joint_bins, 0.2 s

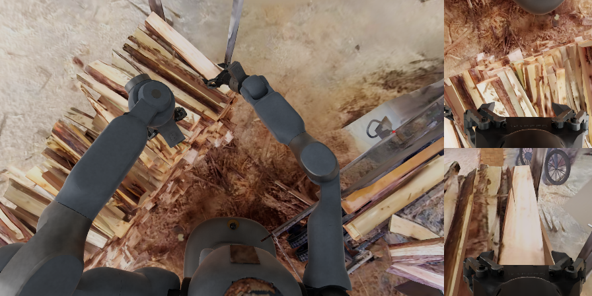R joints -155 -88 98 35 95 -18 -15, 795 133 900, 53 59 -60, 74 -67 0, 93. L joints 78 68 -50 -96 -42 -25 66, 469 243 1130, 14 10 -98, -60 80 0, 94. Camera 220 59 1937, 23 1 -97, 4 -100 0

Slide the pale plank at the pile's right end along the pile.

128 128 128 127 128 128 128 231 128 128 128 128 128 128 128 235
